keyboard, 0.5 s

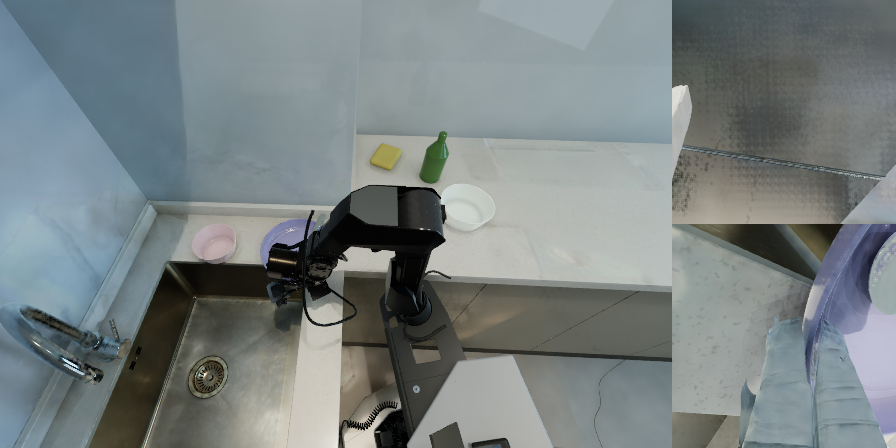R -63 723 370, -14 93 35, -43 -38 82, 4. L 99 618 -379, -93 35 -13, -12 3 99, 101. Camera 964, 0 80 60, 100 0 0

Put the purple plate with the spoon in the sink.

R> d1 r15 s3 x4
